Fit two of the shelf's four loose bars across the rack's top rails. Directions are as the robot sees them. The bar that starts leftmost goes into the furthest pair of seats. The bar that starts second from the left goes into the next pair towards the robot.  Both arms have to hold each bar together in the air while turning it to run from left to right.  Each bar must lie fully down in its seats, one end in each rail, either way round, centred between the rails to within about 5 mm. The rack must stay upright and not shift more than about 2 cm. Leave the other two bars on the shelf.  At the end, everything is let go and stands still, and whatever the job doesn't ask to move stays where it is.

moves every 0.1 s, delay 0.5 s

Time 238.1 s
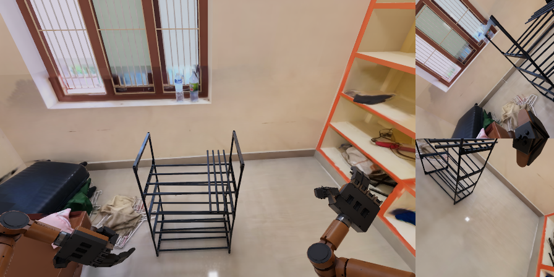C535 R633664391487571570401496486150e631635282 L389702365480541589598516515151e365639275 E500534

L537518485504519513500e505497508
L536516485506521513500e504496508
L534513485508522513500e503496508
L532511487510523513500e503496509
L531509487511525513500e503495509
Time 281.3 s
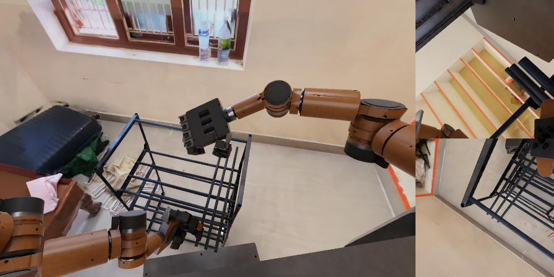C549 R501646360529594519587483455043e615591348 L493715310598499480501600501030e390626270 E492550

hold
hold
hold
hold
hold
hold
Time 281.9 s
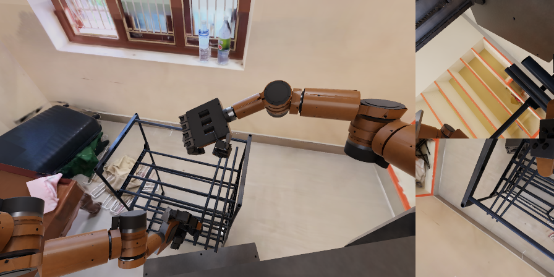C549 R501646360529594519587483455043e615591348 L493715310598499480501600501010e391626270 E492550

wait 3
L500498500501500500500
L500497500502500500500
L499496499505500500500
L498494498508501500500
L491492489508502504500
L484491483507502508500
L482491480507502510500
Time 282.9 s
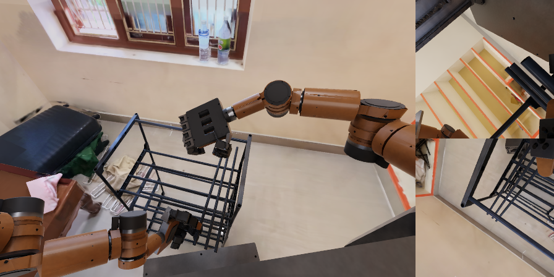C549 R501646360529594519587483455043e615591348 L493715310598499480501600502010e390626269 E492550

L481490479507502510500
L479490478507501510500
L479490478507501511500
L480490477507502510500
L480490478507501510500
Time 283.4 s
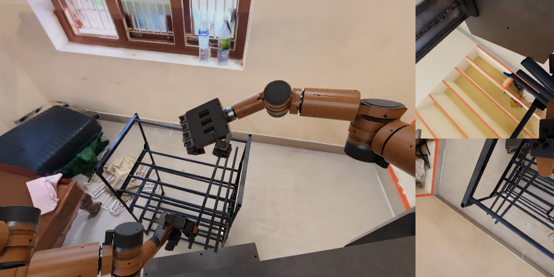C550 R498647358529594519587483454043e612592345 L484712304597511477493598516010e382629264 E492550

L478490478508501510500
L478488478508501509500
L478489478508500510500
L477488478509500509500
L480489480509500508500
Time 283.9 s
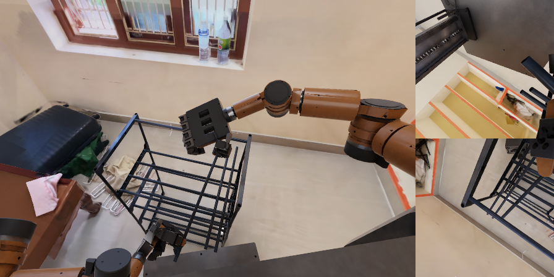C550 R498647358529594519587482454043e612592345 L472706293591534478474591531010e375631257 E492550

L481490481508500508500
L484491484507500506500
L487493487506500505500e498499481
L492495491504500503500e498499484
L494497494502499502500
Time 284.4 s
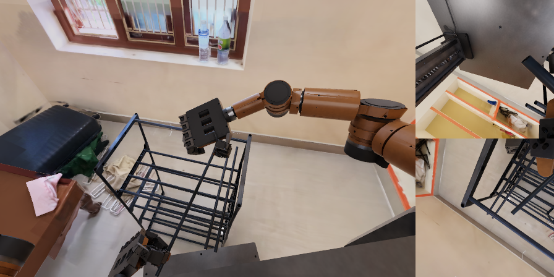C550 R498647358529594519587482454043e612592345 L459700282583554485458578546010e373632248 E492550

L497498497
hold
hold
hold
R499505500
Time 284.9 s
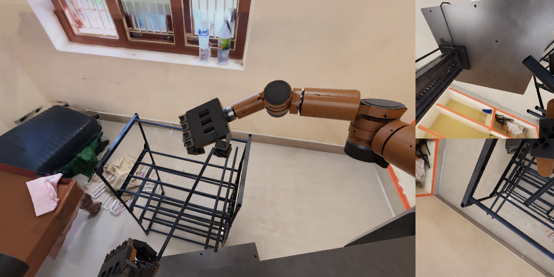C549 R501646360529594519587482455043e615591348 L456695277578563493450568553010e376630241 E492550

R499509500
R494515497499501501500
R489521495
R487523491498502500500
R486523490498503500500
R491523490
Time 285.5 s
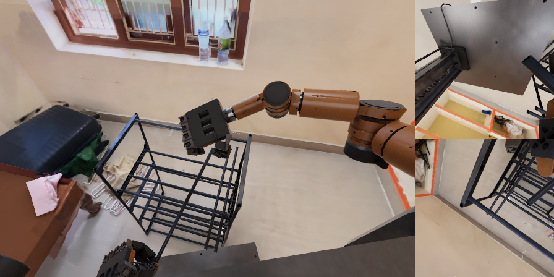C549 R500647360529594520587483455043e615592347 L456695276577563493449568553010e376630240 E492550

R496523488499502501500
R500520494e499518485
R503517499
R503511500
R502507500
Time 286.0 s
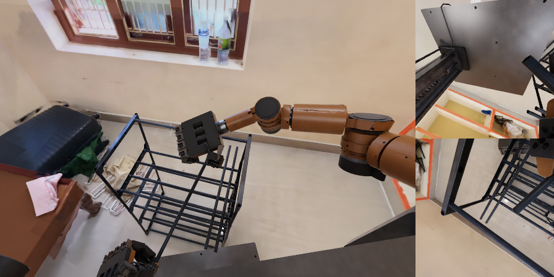C550 R492659355529594517586483451043e607600339 L452696275577563493450568554010e372631239 E492550

R501504500
hold
hold
hold
R498496500500500500493
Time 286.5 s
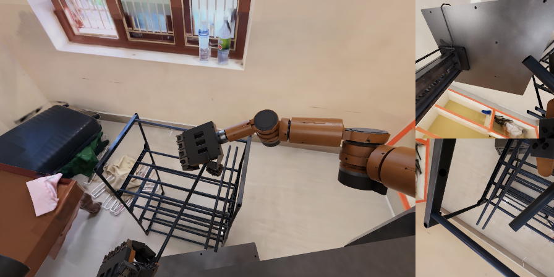C550 R492668353528595516585483450043e606607334 L452696275577563493450568554010e372631239 E492550

R497493500500500500493
R498496500500499500495
hold
hold
hold
hold
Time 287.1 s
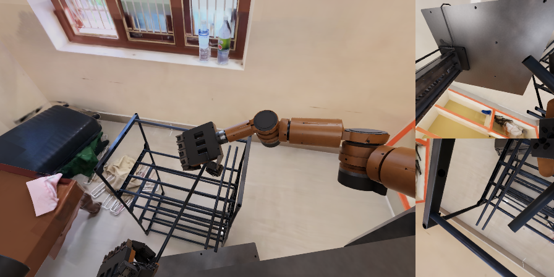C550 R492668353528595515585483450036e606607334 L452696275577563493450568554010e372631239 E492550

hold
R500500500500500500480
R500500500500500500480
hold
hold
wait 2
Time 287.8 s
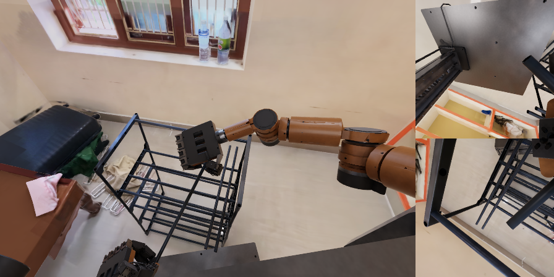C550 R491667353528595516585483451021e606606334 L452696275577563493450568554010e372631239 E492550

hold
R503496503501501500500 L501499504501501500500
R507493505502502499500 L502498508
R512489511503502500500 L503495517503502500500
R515485516504503501500 L504493525504504501500
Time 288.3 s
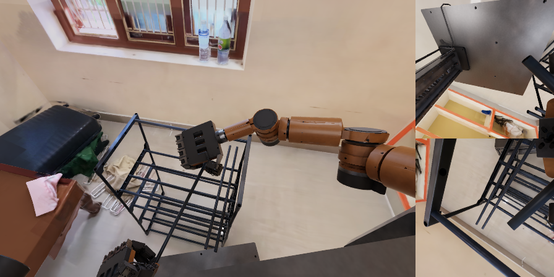C550 R492667353528595516585483451010e606606334 L452696275577563493450568554010e372631240 E492550

R521481522505505501500 L505490534504506502500
R525478527505506501500 L506487541504506502500e488500527
R528477529505507502500 L506485546504507503500e487498532
R529479530505507503500 L504484548504508503500
R528481528505508503500 L503483549504508504500
R527482527505509503500 L502484549503508505500
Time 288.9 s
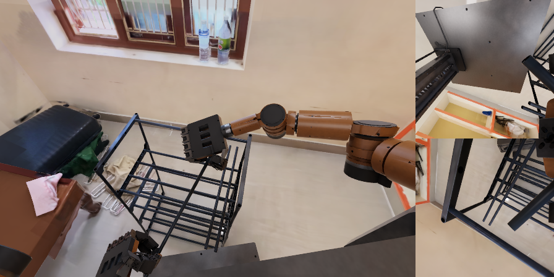C549 R500660360528594519583486446010e616602341 L457693285576564492451565559010e375631247 E492550

R527483526505508503500 L501483549503509504500
R526484524504508504500e527496496 L500482549504509505500
R524486522504509505500e525496495 L497482550504509506500
R523488521504510505500 L496483549503510506500e487470550
R521491517503510504500 L493482550503510507500e486464550
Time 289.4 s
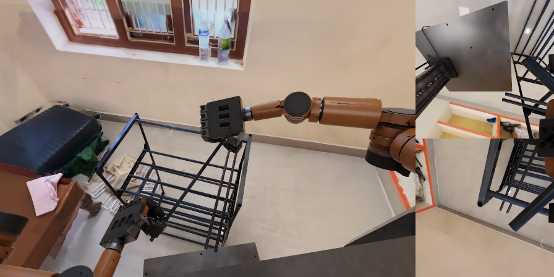C549 R515648375527594523575495434010e633595345 L460685309569570485457557570010e368628266 E492550

R519491515504510504500 L493481549504511508500
R517493512505510505500 L491482547504510507500
R515496509504510505500 L488483545504510507500
R510498504504511505500 L487484542504510507500
R507499501504511506500 L485484541505510506500e487460524
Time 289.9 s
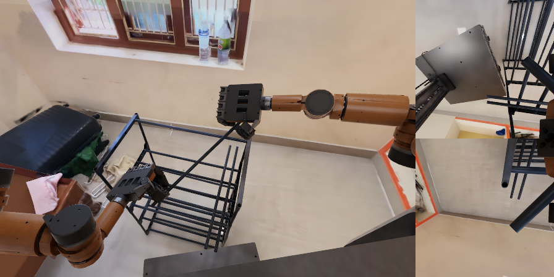C549 R527640387522594526562506422010e646591343 L460676335557578476466549580010e360616290 E492550

R504502496503510506500 L484484538505511506500e487461520
R502503495504510506500 L483484536505511507500
R498504491504511506500 L482486533505510506500
R495505488504511506500 L482487531506510506500
R491506485504510506500e480533487 L481488528506510506500
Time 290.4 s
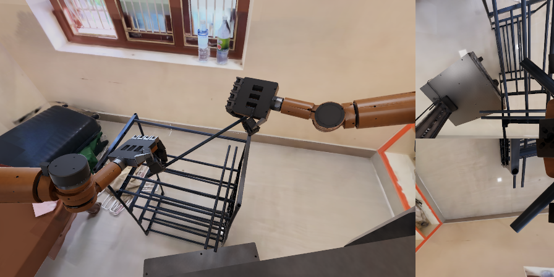C550 R532638391519594530542520412010e649586341 L452669356540587471478540589010e348598307 E492550

R489507483505510506500e475535484 L481488527505510506500
R487511481504510506500 L480489524505510506500
R485510480505510506500 L480488522506511506500
R482511477505510506500 L481490519506510505500
R480512476505510506500 L481491518506509505500
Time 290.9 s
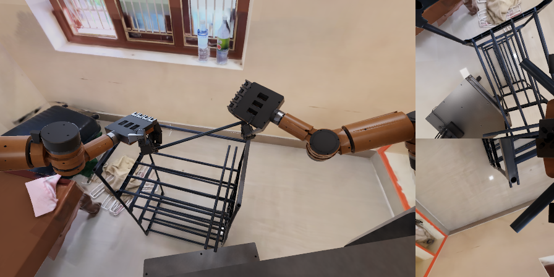C550 R532639388515593535520532407010e643596337 L443662374524593473494529596010e342582313 E492550

R479512477505509505500 L481492514506509506500
R478512477505508505500 L483493511505509505500
R481510480504506504500 L486495509504507503500
R484508483503505503500 L487496507504505503500
R489506488502504502500 L491497504503504502500
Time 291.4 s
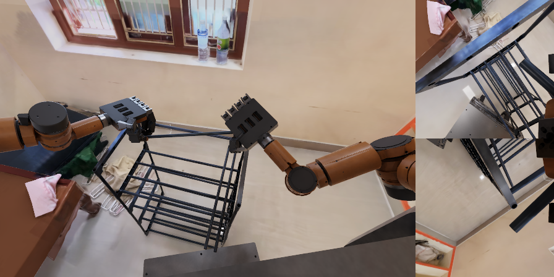C550 R525643378512590542497542410010e625613327 L433656385509598480511518598010e336576313 E492550

R491504491502503501500 L494498503501503501500
R495502496 L497499502e499498500
Le500495502
hold
hold
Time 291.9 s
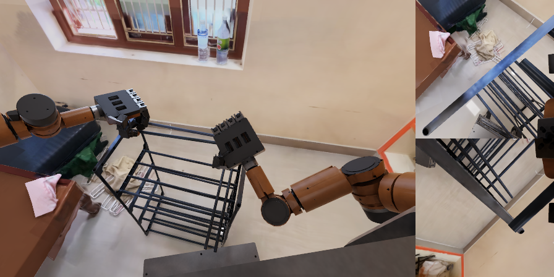C550 R516649368512587547481549415010e606621316 L425653390499599489524511596010e332581309 E492550

hold
R500503499 L500502499
R500506499 L500504499
R500509499500500501500 L500507499500500501500
R499512498 L500509499
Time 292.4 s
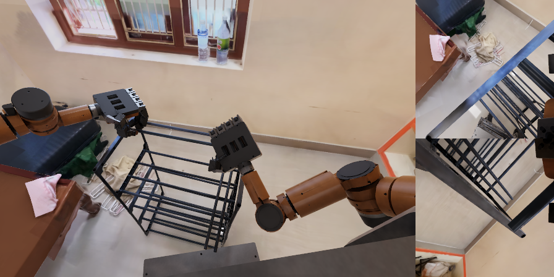C550 R514649367512587548479550416010e602622313 L424653391498599489526511596010e332582309 E492550

R500513498 L500510499501500501500
R500512499500500501500 L500510499
R500511500 L500509499
R500510500 L500508499500500501500
R500507500 L500506500
R500504499501500501500 L501503500
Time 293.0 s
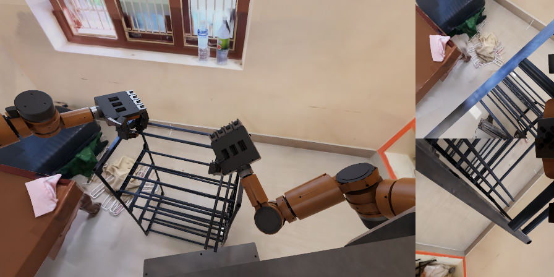C550 R514654366511587548479549416010e601623311 L424656390497599490526511596010e332584308 E492550

R500502499
hold
hold
hold
R500500500500500500524 L500500500500500500519
